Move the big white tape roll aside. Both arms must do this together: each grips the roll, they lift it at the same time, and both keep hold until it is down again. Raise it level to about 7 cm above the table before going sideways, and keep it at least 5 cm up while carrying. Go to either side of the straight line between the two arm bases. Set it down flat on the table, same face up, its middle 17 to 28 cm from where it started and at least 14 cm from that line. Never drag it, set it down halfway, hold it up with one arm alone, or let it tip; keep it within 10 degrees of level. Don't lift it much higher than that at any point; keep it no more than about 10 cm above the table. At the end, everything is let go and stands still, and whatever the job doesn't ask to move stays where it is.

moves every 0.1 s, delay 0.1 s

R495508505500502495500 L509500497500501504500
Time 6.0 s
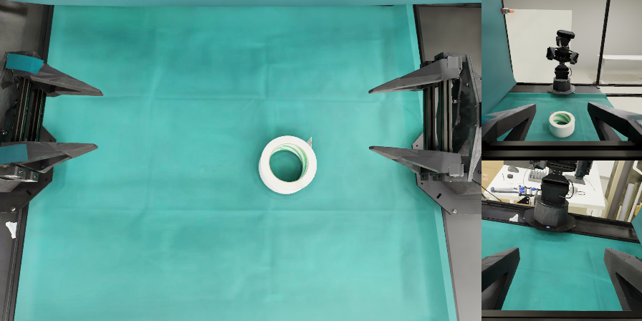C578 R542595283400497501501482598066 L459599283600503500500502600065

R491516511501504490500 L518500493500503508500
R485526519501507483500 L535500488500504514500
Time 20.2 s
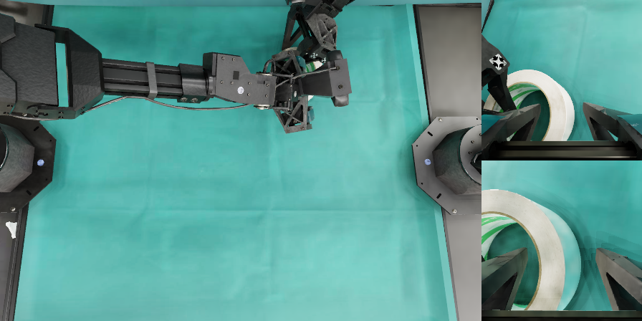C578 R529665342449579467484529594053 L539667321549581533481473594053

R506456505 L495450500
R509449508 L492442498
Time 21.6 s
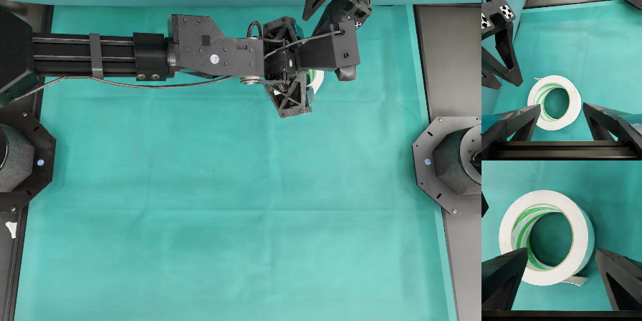C578 R535641344448579467483528595053 L533641320551580533481473594053

hold
hold
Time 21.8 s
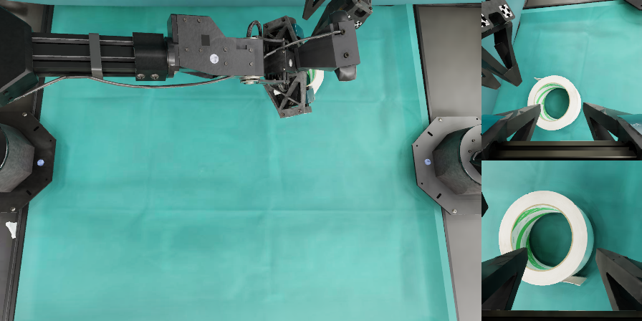C578 R535641345448579468483528595053 L533641320551580533481473594053

hold
hold
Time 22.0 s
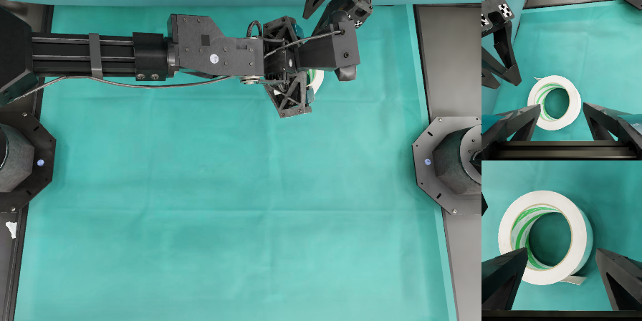C578 R535641345448579468483527595053 L533641320551580533481473594053

hold
hold
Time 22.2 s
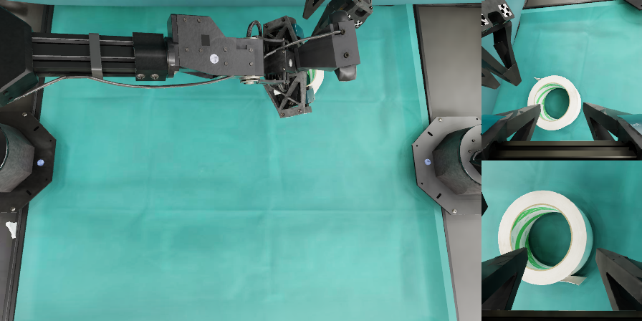C578 R535640345448579468483527595053 L533641320551580533481473594053

hold
hold
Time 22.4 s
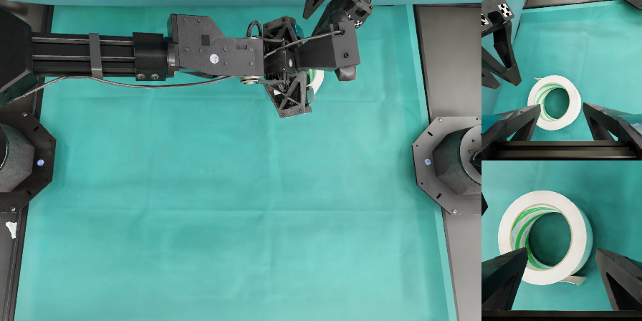C578 R535640345448579468483527595053 L533641320551580533481473594053

hold
hold
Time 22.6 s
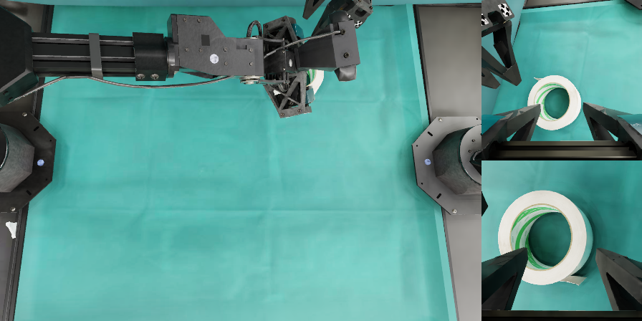C578 R535641345448579468483527595053 L533641320551580533481473594053

hold
hold
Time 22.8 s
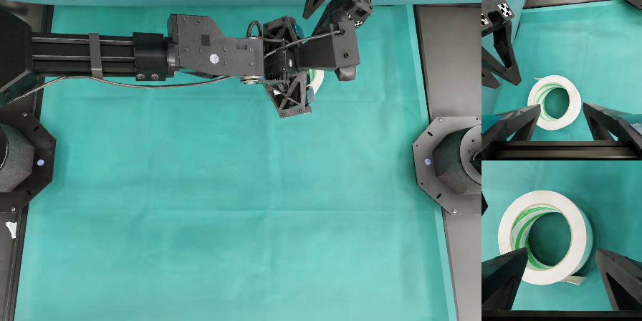C578 R535641345448579468483527595053 L533641320551580533481473594053

hold
hold
